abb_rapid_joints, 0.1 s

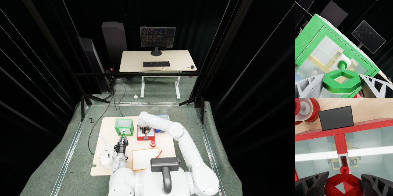R joints -3 -100 -29 -49 5 -21 64, 478 84 139, 6 -4 -100, 19 98 -3, 42. L joints 122 -71 -95 -102 -61 -13 -16, 405 291 167, 100 -4 -1, -3 -76 65, 42. Camera -57 72 1274, 64 -1 -77, -3 -100 -1
T_ROB_R: MoveAbsJ [-3.3,-100.1,-29.2,-48.6,4.9,-21.2,63.6], vmax, fine, tool0;
T_ROB_R: g_MoveTo 41.9;
T_ROB_L: MoveAbsJ [122.2,-71.3,-94.6,-101.6,-60.9,-13.3,-16.1], vmax, fine, tool0;
T_ROB_L: g_MoveTo 42.0;

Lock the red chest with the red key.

T_ROB_R: MoveAbsJ [-2.0,-98.5,-30.4,-51.5,-0.3,-30.4,58.9], vmax, fine, tool0;
T_ROB_R: g_MoveTo 0.0;
T_ROB_L: g_MoveTo 0.0;
